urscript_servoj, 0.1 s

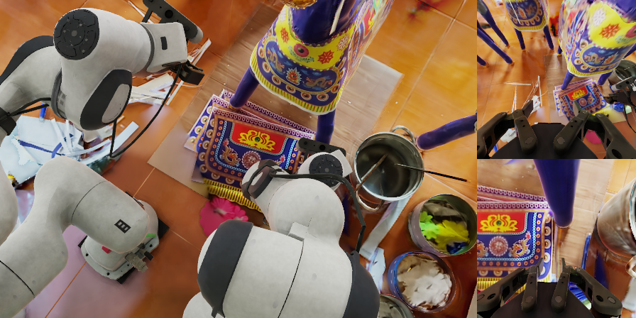R joints 16 4 0 -163 15 175 -22, 391 -103 52, 16 6 -99, 38 -92 0, 44. L joints 4 -65 5 -162 2 125 9, 349 250 397, 49 0 -87, -4 -100 -3, 88. Camera 65 -127 1190, 22 18 -96, 62 -78 0
servoj([0.2762, 0.0679, 0.0070, -2.8407, 0.2656, 3.0571, -0.3754]) # right
rq_move(127) # right
servoj([0.0656, -1.1390, 0.0876, -2.8358, 0.0343, 2.1895, 0.1513]) # left
rq_move(0) # left

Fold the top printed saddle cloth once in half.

servoj([0.2645, 0.0966, 0.0289, -2.8230, 0.3001, 3.0763, -0.4082]) # right
rq_move(128) # right
